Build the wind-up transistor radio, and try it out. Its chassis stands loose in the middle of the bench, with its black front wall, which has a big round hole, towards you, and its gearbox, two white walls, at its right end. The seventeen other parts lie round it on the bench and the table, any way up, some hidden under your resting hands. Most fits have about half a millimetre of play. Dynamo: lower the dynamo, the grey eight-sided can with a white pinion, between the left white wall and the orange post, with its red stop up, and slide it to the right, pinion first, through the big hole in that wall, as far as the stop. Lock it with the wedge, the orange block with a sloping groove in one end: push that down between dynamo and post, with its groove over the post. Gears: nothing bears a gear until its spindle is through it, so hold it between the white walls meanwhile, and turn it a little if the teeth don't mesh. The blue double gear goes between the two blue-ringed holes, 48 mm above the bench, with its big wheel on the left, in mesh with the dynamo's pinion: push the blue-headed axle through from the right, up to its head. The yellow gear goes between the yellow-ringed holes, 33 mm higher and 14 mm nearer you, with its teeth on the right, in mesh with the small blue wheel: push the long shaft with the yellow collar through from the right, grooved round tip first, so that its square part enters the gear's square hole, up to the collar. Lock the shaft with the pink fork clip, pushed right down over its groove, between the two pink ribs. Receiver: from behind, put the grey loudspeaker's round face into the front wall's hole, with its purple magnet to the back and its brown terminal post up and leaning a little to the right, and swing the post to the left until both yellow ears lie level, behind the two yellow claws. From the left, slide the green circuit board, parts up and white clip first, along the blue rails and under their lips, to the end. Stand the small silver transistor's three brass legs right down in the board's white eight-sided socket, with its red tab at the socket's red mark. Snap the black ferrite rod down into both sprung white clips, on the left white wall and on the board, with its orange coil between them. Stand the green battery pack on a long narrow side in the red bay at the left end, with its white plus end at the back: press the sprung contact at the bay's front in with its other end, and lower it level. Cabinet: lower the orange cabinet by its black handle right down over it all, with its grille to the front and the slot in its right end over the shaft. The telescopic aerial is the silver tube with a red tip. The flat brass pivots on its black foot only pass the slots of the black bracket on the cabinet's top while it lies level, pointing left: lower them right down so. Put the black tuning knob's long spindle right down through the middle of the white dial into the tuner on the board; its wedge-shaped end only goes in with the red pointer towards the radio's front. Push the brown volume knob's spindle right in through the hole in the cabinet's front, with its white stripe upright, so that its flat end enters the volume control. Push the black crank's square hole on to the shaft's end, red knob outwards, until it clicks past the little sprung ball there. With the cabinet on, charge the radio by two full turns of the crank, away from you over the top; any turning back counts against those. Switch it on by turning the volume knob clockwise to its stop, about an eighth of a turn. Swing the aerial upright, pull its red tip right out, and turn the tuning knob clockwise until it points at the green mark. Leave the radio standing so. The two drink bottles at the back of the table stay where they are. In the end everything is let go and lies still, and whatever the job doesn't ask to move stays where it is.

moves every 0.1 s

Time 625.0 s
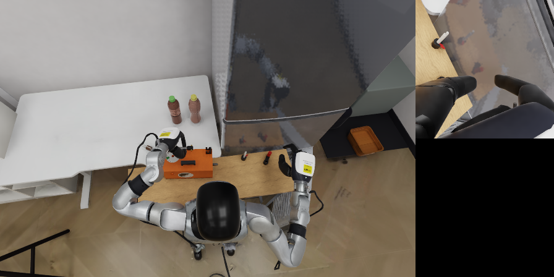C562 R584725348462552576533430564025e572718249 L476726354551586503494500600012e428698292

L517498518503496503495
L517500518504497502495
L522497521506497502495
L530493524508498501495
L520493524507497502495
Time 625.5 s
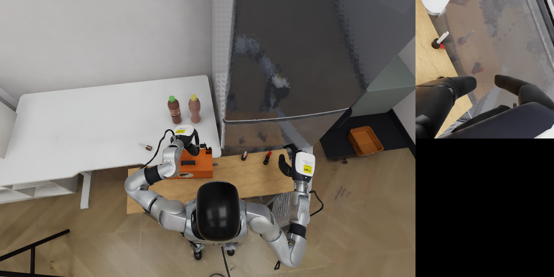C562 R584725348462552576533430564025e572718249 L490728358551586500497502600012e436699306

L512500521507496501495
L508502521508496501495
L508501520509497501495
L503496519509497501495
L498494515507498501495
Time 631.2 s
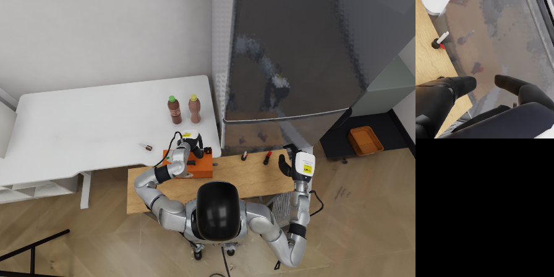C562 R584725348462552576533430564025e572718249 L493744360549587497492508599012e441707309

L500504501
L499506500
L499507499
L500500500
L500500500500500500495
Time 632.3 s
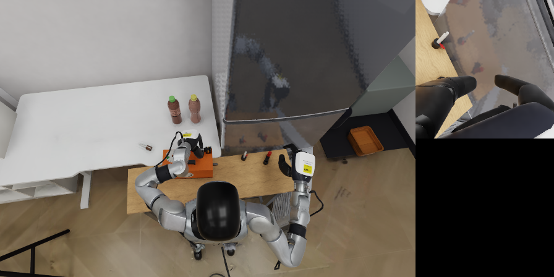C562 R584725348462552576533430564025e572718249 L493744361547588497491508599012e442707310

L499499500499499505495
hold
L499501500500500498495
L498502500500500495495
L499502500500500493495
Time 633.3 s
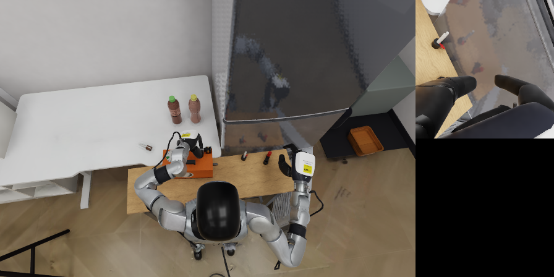C562 R584725348462552576533430564025e572718249 L493745361551586496492509599012e441708308

L499501500500499507495
L500500500500499507495
L500500499500500505495
L499501499
L499502499500501499495
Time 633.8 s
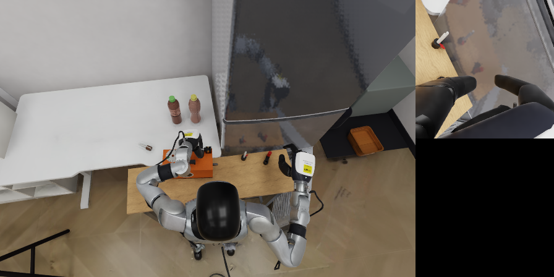C562 R584725348462552576533430564025e572718249 L493745361545589497491508599012e443706311

L499503498499500496495
L499503498499500493495
L499503499499500493495
L500502499500501495495
hold
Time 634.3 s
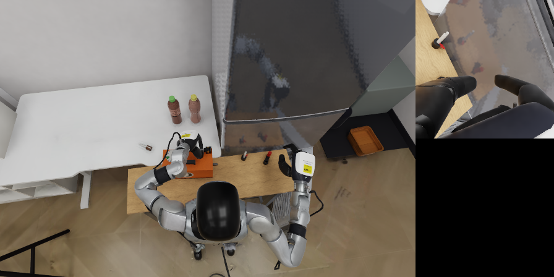C562 R584725348462552576533430564025e572718249 L493745361552585497492508599012e441709308

L500500500499500502495
L500500500499499505495
L499500500499499505495
L499501499
hold
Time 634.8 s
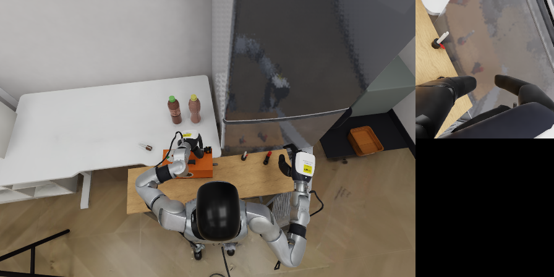C562 R584725348462552576533430564025e572718249 L493745361549587497491509599012e442708309

hold
hold
hold
L499502500
L498504501
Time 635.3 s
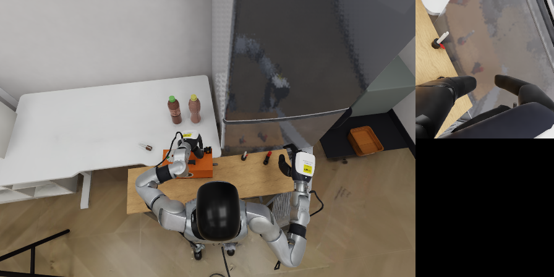C562 R584725348462552576533430564025e572718249 L493745361548587497491508599012e442708309

L499503501
L499503500
L499502500
L499502500
L499502500
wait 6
R498487501499497497518 L500500500499500500536
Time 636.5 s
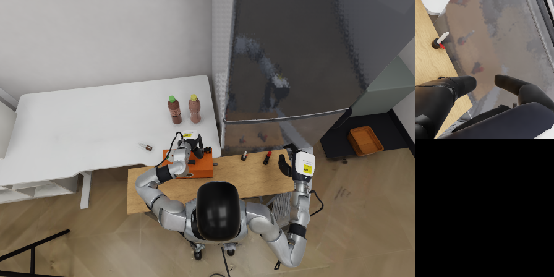C562 R584725348461553576532430564027e573717250 L493746361548588497491509599013e442708309

R497474503498494494518 L500500500499500500536
R487467508497490489512 L500500499499500500523
R480468513497488486505 L503498499501501499507
R472478516497487484500 L503492499501501499505
R469486517497488484500 L503487500
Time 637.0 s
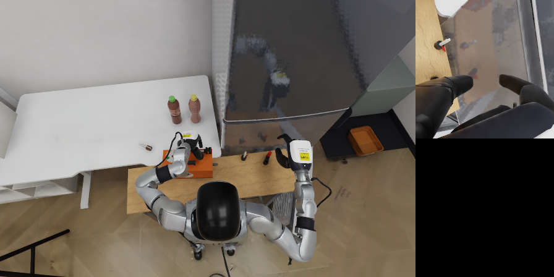C562 R577715352459562567510430571037e580711254 L492747360548588496490510599034e442708309

R467496516498488483500 L502483501
R466504516497488483500 L501482501
R467511514497488482500 L501482501
R469513513498489482500 L501482501
R472517510499489481500 L500482500501499500500
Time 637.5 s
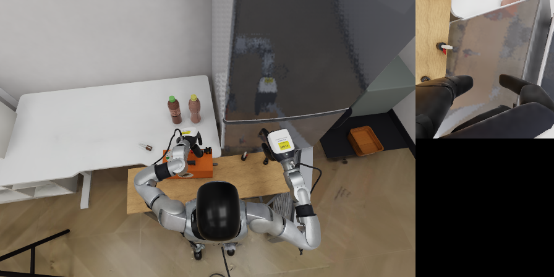C562 R559715358465575557474434570037e586706264 L492740361548588496490510599034e441704310

R474518509500489481500 L498482500503498500500
R480519507501490482500 L486482496506496500500
R484519505501491484500 L473482492508495501500
R489516504501493487500 L470480493510495501500
R492515504501494487500 L471481492511496500500
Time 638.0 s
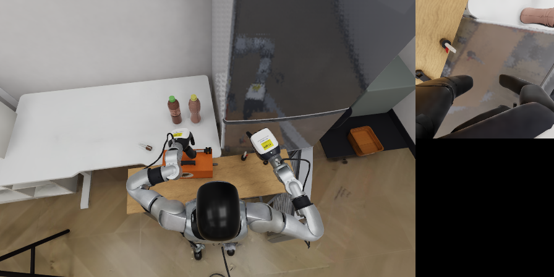C562 R550722360475581552448443563037e589703270 L483734357546588505483503599034e435701305

R495515504501494487500 L470485491511497500500
R497515504502494487500 L465484492512496501500
R499511504501496491500 L477482497511499501500
R500513503501496490500 L477483496511499501500
R501514503502495489500 L473487492510499500500
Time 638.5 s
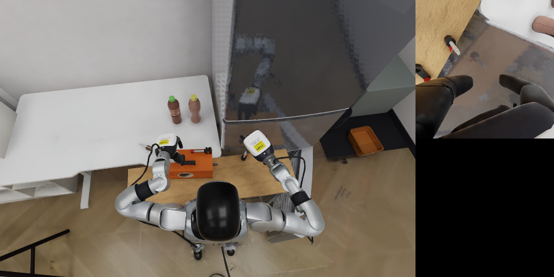C562 R547728360482584551434451557037e589701274 L469734351545588515477495597034e428703288

R501517504503493487500 L465487489511497501500e494514444
R502512504502496491500 L479480498511499501500e499511463
R503514503501496490500 L476476500514499502500
R504516503502495488500 L470484493512498502500
R504519503502493486500 L463491486511497502500
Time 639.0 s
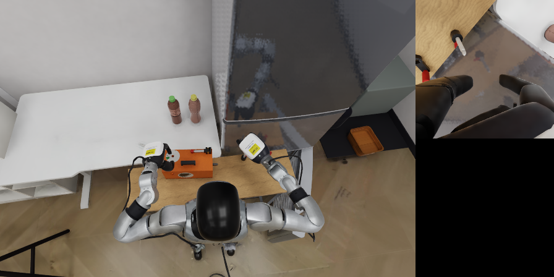C562 R546735360491585552422461549037e589701277 L457733344546585526472487595034e430709266

R506522503502493486500 L461483490514497503500
R507524502502493486500 L461485488514497503500
R507524503502493486500 L463488486513497502500
R507525503502493486500 L466490484513497501500
R507525504502494486500 L467491483513496501500
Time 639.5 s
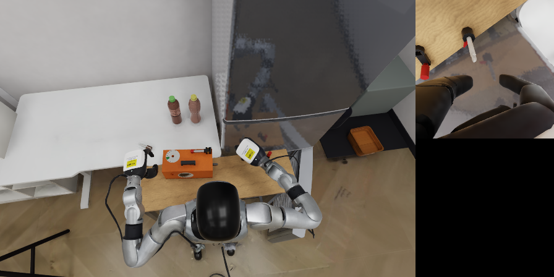C562 R547745361501584554410477538037e589703280 L439729338539580545464468588034e440715248

R508526504502494486500 L467492481513496500500
R507517504502496490500 L480494487508498500500
R507520504502495489500 L481493486510497499500
R506524506503494488500 L478492483513495499500
R506527507503493487500 L475493481514495499500
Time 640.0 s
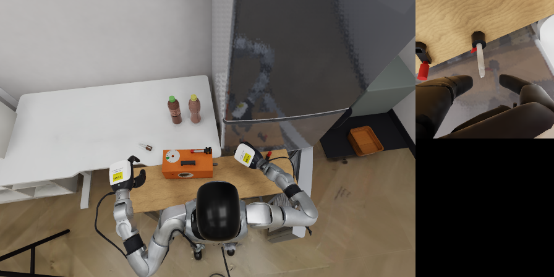C562 R548755362509582557405491529037e588707283 L427727331533572562458453577034e449717241

R507528507502494487500 L479492482514495500500
R506526507502495489500 L484492484514495500500
R505522507501496491500 L487492484513494499500
R504515505501497493500 L493494489509497499500
R502509501500498496500 L498494492509497500500
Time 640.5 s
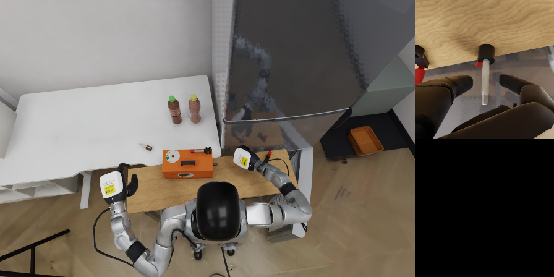C562 R549765363516580558402503522037e586712286 L419726325525561575453440564035e455720240

R499505497499499499500 L501494494510497500500
R498503497499499501500 L503494493510496499500
R497503497498499501500 L504495494509497499500
R497502497e502494503 L504495495508498499500
R499501499e502493504 L503496499506500500500
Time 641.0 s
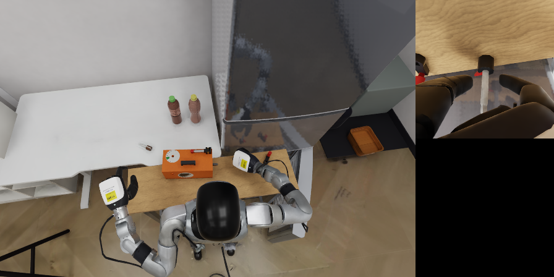C562 R549767360515582556402504520037e586711286 L419725323519552583450432553035e461723240

L501499502503500501500
R498497504 L500499502
R500495505 L502498501
R500495505 L503498500
R500496504 L504497500
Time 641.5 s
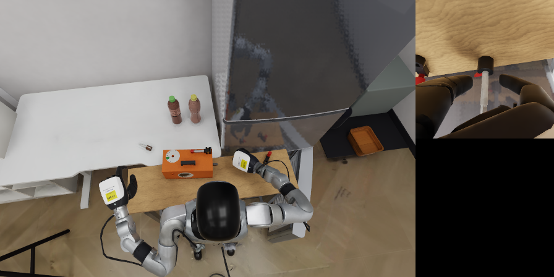C562 R548767360515582556402504520037e586710286 L418726324517552584451431553035e460724241

R500498503 L504497499
L504497499
L504496500
L503496500
L503498500
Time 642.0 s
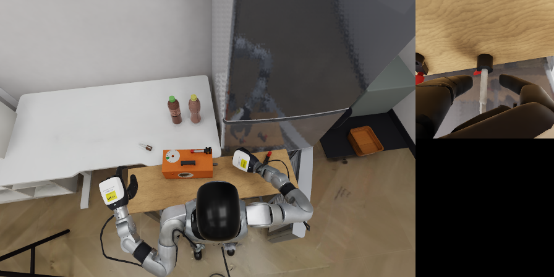C562 R548767361514581557402504520037e586710286 L418726324518550584450431552035e461724241

L502498500
L502499500
hold
hold
R501507502
R501512503
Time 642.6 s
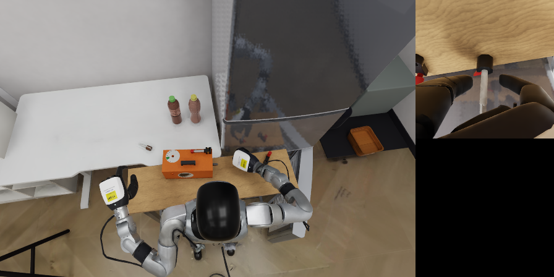C562 R548768361514581556402503521037e586711287 L419725324519550585450431552035e461724241

R501513503
R502512501
R501510501
R501509502
R500508501e499499506
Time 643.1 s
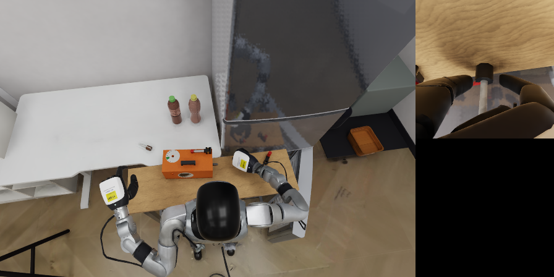C562 R549773362515581556402503521038e584714288 L419725324519550585450431552035e461724241

R501508501e500498506
R501509500
R501509499
R501505499
R500502499
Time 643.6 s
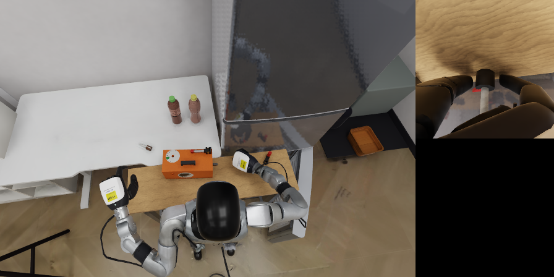C562 R549775363515581556402503521038e583714289 L419725324519550585450431552035e461724241

hold
hold
R500501500500500500460
R500501500500500500460
R499500500500500500481
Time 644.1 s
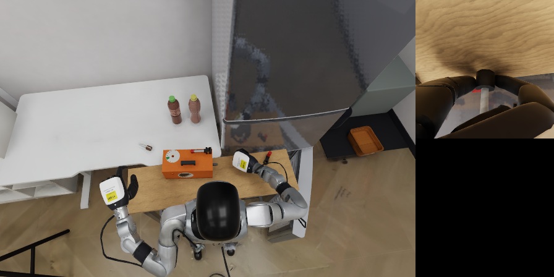C562 R549775363515581556402503521025e583714289 L419725324519550585450431552035e461724241

R500500499500499500481
R500500500500500500481
hold
hold
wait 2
R500491499 L507492511501503502506
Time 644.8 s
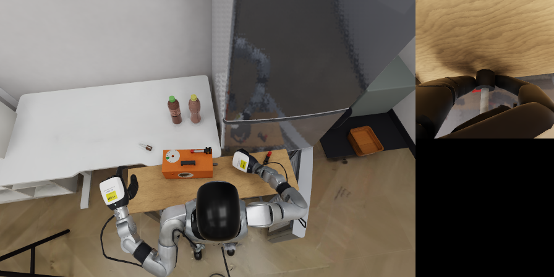C562 R549775363515581556402504521025e584714289 L419725324519550584450431552035e461724241

R500483499 L514484521502506504506
R499482499 L522490528503508506506
R497485500499500503490 L527499529503508508505
R498490500498501503490 L530507529503508509505
R499493500499501503490 L523506521502506507500
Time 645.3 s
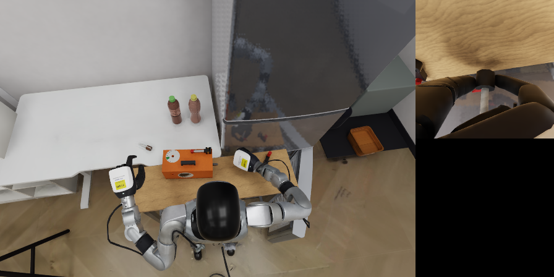C562 R549770362515582555402503521025e585710289 L428723335523548585463424553036e459728246

R498492501499500503490 L527507519503508508500
R499491502499501503490 L532508518504509509500
R498491500498500503490 L537509519505511510500
R496487499496502507490 L539512515505511511500
R496481498494503509490 L542512511505512512500
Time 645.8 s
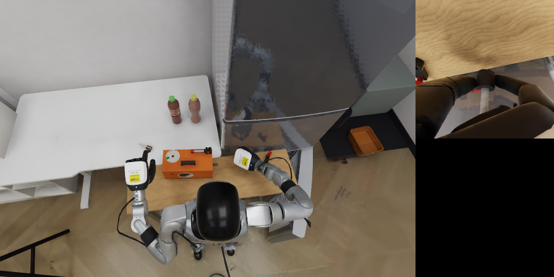C562 R549768362512585552402501522025e586709289 L439725342526547585480417552037e460731251

R495481499494503510490 L537510508504510509500
R492480497492503512490 L539509505505511509500
R489479495490503515490 L542508502507513510500
R492482496492503512490 L534506501506511508500
R490482495490504514490 L534507498505511507500
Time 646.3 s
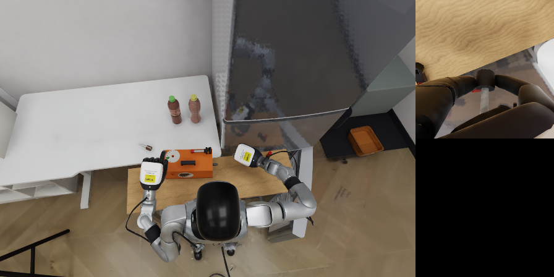C562 R546761359499592539405487528025e587704290 L454730343531545584503412547037e463733252

R489481494488505516490 L536507495507511507500
R485479491486505519490 L543509490508514509500
R483479490486506520490 L545510487508516510500
R488484494491504514490 L532507491505512506500
R489484495491504513490 L532506489506512505500
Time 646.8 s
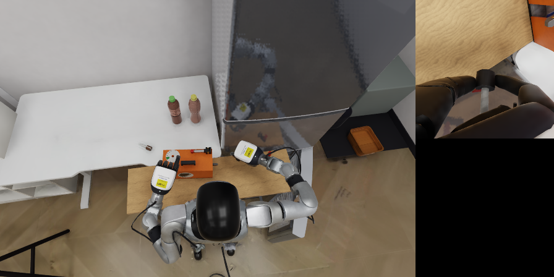C562 R540755355481596522411474537025e588702290 L467733339539542582523409536037e464732251

R488485494490504514490 L534507485507513506500
R489486494491504513490 L531507486506512506500
R487485493490504515490 L530507486506512505500
R484484491488505517490 L530507485506513505500
R481484488486505520490 L531509483506514505500e485493495
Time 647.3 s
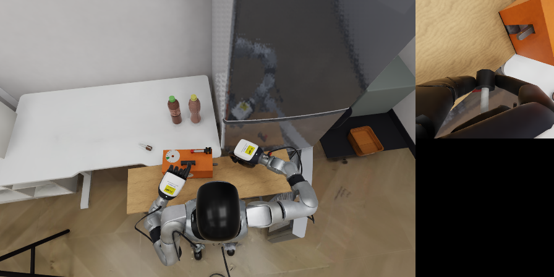C562 R535751351464593507419465547025e588702290 L478736333549540578537410523037e463731249

R479485487485505521490 L529509482506514505500e482491495
R479487486484505521490 L529508481507515505500
R480488486484506521490 L531508481508515504500
R480489485484506521490 L532510480508518505500
R479489485484505521490 L532511481508519505500
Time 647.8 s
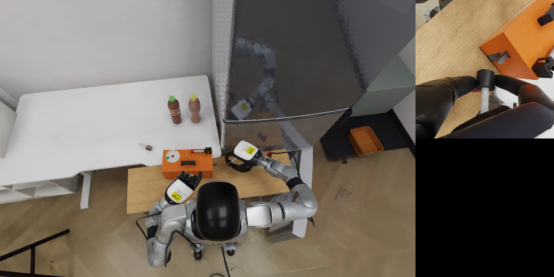C562 R528748345440580491434458562025e587704289 L489740325562539569551414503037e454728250

R477489486485505521490 L531511488508520505500
R478490486485505521490 L530512494508520505500
R479491485484505521490 L518510497504513502500
R479492485484504521490 L507510496499505500500
R480493485484504521490 L501506497497500499500e490493504
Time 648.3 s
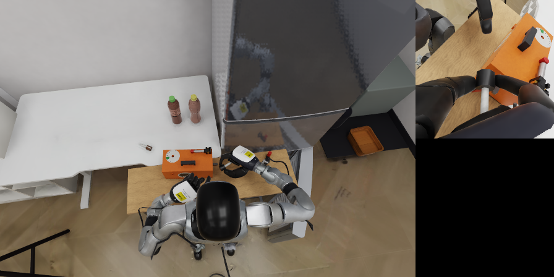C562 R519746338420557480451458577025e586709287 L496744323572538558555417486037e445727258

R480494485484504520490 L501502499e487492506
R482495485484504520490
R482495485484505520490 L502499502
R482496485484504520490 L501500502
R484497486484505520490 L501501502e492495508
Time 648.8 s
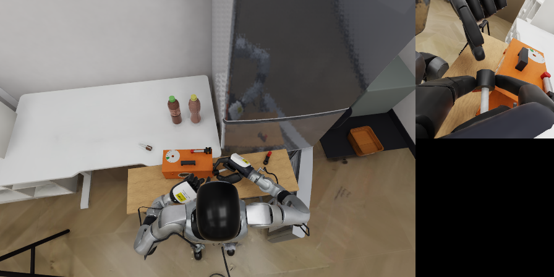C562 R512746332408531476465466588025e584714284 L496744322572538558554417487037e442725259

R485497487484504521490 Le490493509
R487499487485504519490
R491499491489502514490
R493500491489502513490
R494500491488503515490 Le491493508
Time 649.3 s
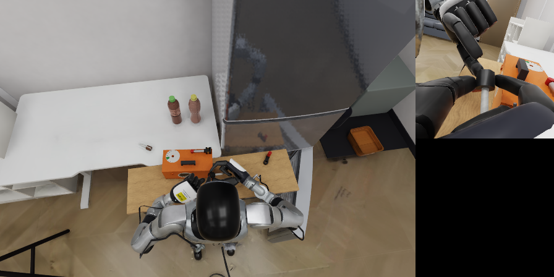C562 R507746329402503479479479595025e580721281 L496744323572538558554417487037e440723261

R497501494491503511490 Le490492509
R500502497495501504490
R502503499498500500490
R501504500499500499490
R500503500
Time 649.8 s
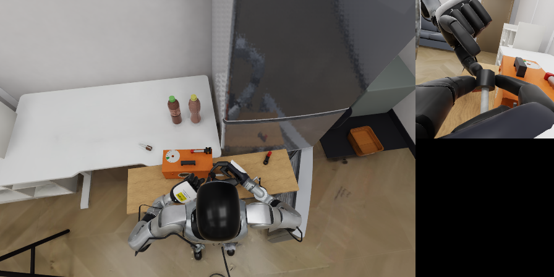C562 R508748329402498482482483597025e579723280 L496745323572538558554417487037e438722262

R498501498 Le495496506
R498499497 Le495496506
R497499496
R497498496
R497498496
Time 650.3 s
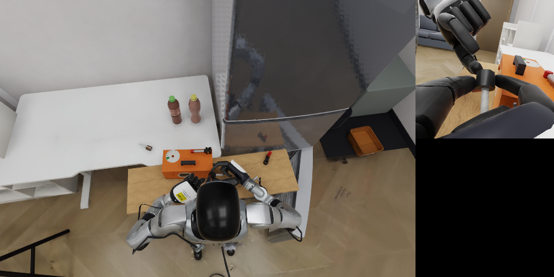C562 R508748330402499482482484597025e579723281 L496744323572538558554417487037e437721264

R497498496
R498499497
R499499497
hold
hold
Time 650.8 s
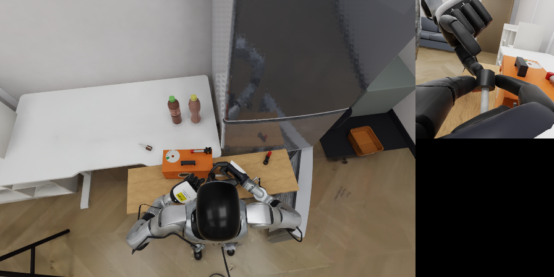C562 R508748329402498481482484597025e579723280 L496745323572538558554417487037e437721264

hold
hold
L504502505501501501500
L508504508501501502500
L509505508
L509506504
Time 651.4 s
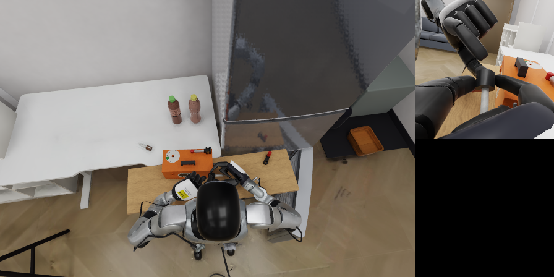C562 R508748329402497481482484597025e579723280 L498745326572538558555418486037e437722266

L508505503e500502510
L508505503e499501511
L507504503
L506504503
L506504503
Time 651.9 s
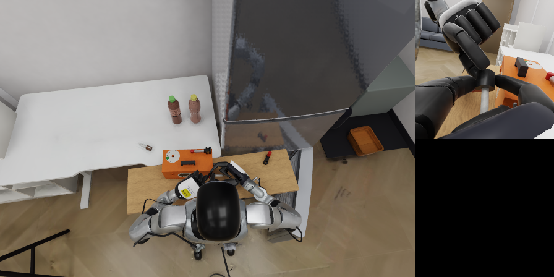C562 R508748329402498481482484597025e579723280 L501747327572539557556418486037e437723269

L505504503500500501500
L504503502
L503501500
L502500499
L502500499
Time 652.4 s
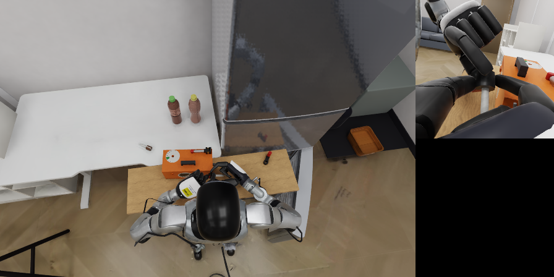C562 R508748329402498481482484597025e579723280 L501748328571540557556418487037e438724270

L502499499
L502499499
hold
hold
L501499500500501499460
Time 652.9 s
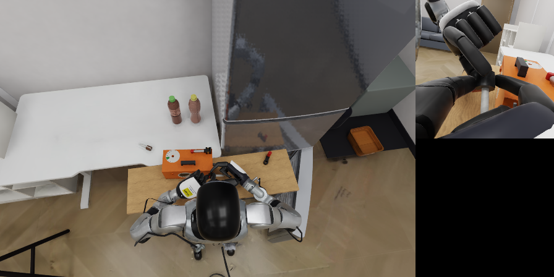C562 R508748329402498481482484597025e579723280 L502748328571540557557419487037e438724270

L501499500500501499460
L500499500500500500482
L500500499500500500482
L500499499500500500482
hold
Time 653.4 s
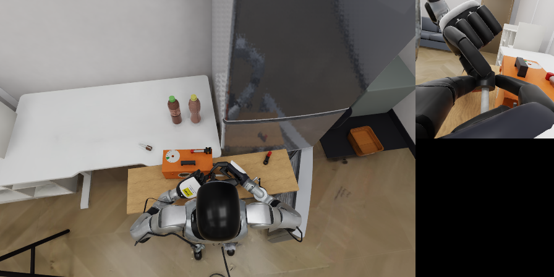C562 R508748329402498481482484597025e579723280 L502748328572540557557419486025e438724270

hold
R499500500500500500524
R499500500500500500524
R500500500500500500519
R500501501500500500506
R504501502
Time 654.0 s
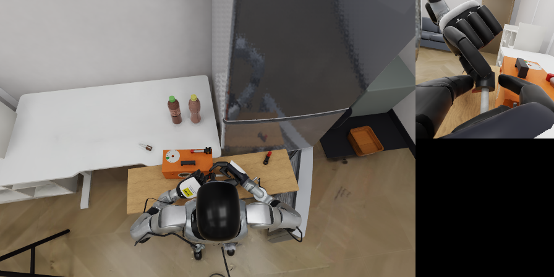C562 R507748329402497481482483597035e579723280 L502748328572540557556419486025e438724270

R508502503
R511501504 Le497497506
R512500505 Le496497507
R513500505500501499500 L499497501
R513500505 L499494502499498500490
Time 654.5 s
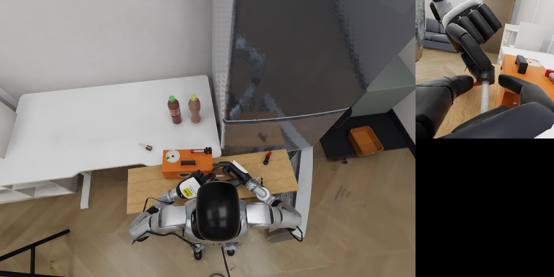C562 R511749329402498480481485597036e579723281 L502747328572540557556419486025e437723271

R514500505 L499492503
R513499506 L499491503499498501490
R514499506 L497486507499497503490
R514499507 L494482509498496504490
R515499507 L491476514497494506490
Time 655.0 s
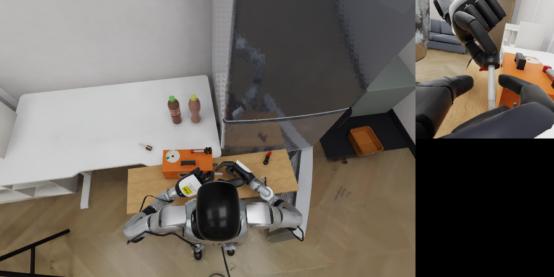C562 R515749330402498480481485597036e580722281 L500743329568545558561421491025e433717270

R515499507 L490473517496493506490
R516499506 L486470522496492507490
R516500504501502498500 L482468527496491507490
R521501501501503498500 L478468530496490508490
R526498500502505498500 L476471529495490508490
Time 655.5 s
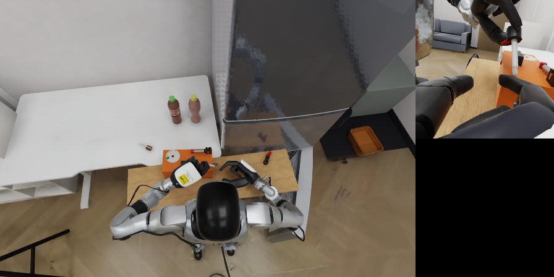C562 R521749330402498481482485597036e581721281 L493732337554559560571430505025e427702272

R528497500502506499500 L477473528496490508490
R533494498504509497500 L475474528496489508490
R537492496506512497500 L473474530497489509490
R541489494507514495500 L470472532497488509490
R528491497506509497500 L479476526500491505490
